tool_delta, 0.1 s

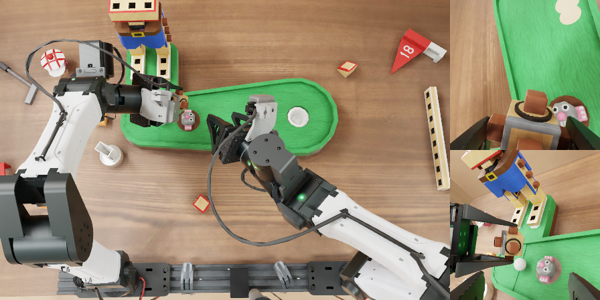R -8 705 272, -54 34 77, 78 55 30, 59. L -113 764 336, 75 62 24, -12 47 -87, 54. Camera 907, -1 96 28, 100 1 0

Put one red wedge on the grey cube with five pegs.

R494502495504495504499 L535497517502517510487
